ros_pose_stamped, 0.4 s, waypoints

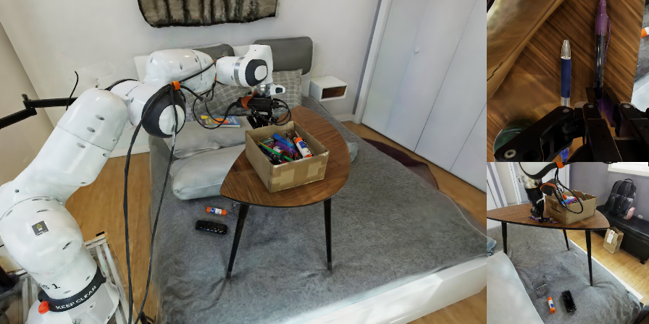R 742 174 17, -1 -13 -99, -46 88 -11, 8. Camera 138 -533 552, 47 66 -58, 81 -58 -1
pose: {position: {x: 0.7415, y: 0.1741, z: 0.0172}, orientation: {x: 0.234, y: -0.970, z: 0.061, w: 0.023}}
gripper: {position: 0.0083}

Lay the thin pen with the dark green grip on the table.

pose: {position: {x: 0.7400, y: 0.1745, z: 0.0177}, orientation: {x: 0.234, y: -0.970, z: 0.059, w: 0.025}}
gripper: {position: 0.0184}
